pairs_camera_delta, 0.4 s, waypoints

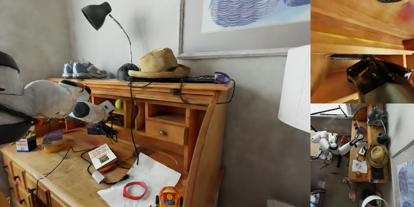R -270 102 969, 12 22 97, -99 -3 13, 0. Camera 464, 0 -98 -20

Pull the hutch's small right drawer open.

position x=-18 y=-3 z=-78 rotation rx=-9.0 ry=-0.3 rz=+0.8 grip=-1
